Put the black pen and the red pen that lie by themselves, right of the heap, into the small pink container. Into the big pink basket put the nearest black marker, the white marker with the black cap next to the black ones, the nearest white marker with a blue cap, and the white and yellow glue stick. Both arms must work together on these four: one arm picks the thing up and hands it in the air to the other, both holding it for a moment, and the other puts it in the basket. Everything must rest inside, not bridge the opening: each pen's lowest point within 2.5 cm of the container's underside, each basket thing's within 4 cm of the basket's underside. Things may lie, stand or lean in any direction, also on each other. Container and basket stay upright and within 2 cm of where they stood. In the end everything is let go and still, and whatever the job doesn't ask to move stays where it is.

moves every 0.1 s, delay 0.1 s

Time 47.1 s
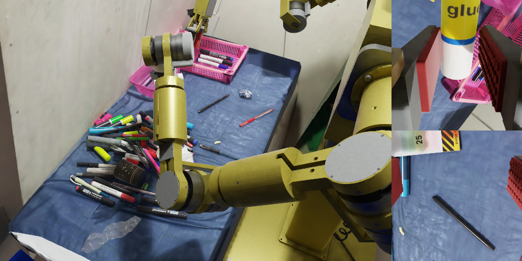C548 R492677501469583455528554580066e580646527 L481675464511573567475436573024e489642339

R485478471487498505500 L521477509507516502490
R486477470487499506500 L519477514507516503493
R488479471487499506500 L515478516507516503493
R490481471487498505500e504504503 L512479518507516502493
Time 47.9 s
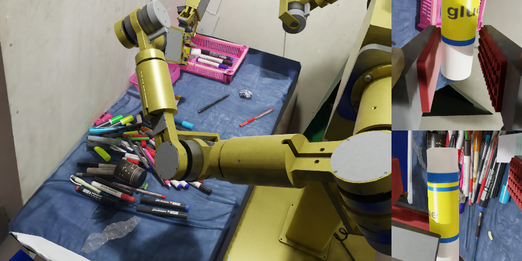C548 R482660480460557428514581556066e580647526 L494659475538561569512422562024e488632349

R499498496497500501460e503501506 L500496504501503501490
R500499499500500500460e503499508
R501501501501500499461 L500500500500500500504
R500500500500500500480
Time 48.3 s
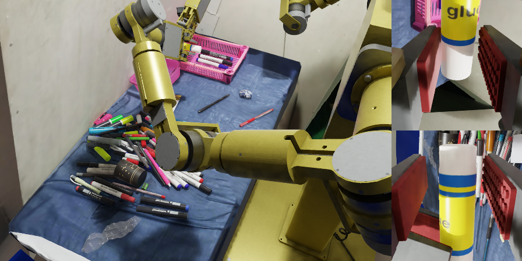C548 R481659478460554426513584553028e581649526 L494657476540561568515422560023e489629352

hold
R500500500500500500495
R500500500500500500495
R500500500500500500495
R500500500500500500505
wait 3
L500499499500500500515
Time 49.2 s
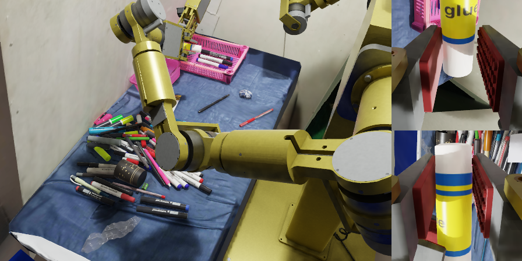C548 R482660478460554426513583553021e581649526 L494657476540561569515422560022e489629351

L500498499500500500515
L492488487501500500540
L484478475500500500540
L489486484500499500539
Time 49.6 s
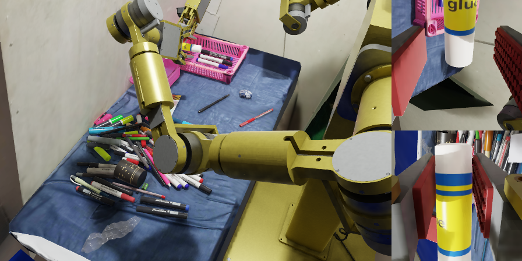C548 R482659478460554426513584553021e581649526 L492654472541560568515422560053e488628349

L497496497501500500521
L500501500500500500509
hold
hold
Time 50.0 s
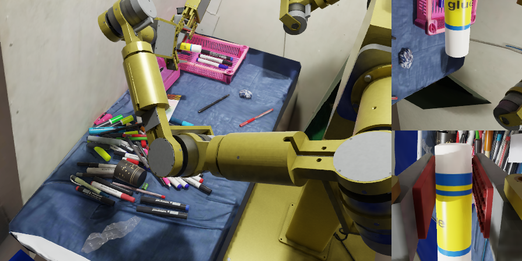C548 R482659478460554426513584553021e581649526 L490651470540560569514421560082e486627347

hold
hold
R502506502502500499500e500500501
R507523508508500496500e501501502
R514541517516500492500e502502502
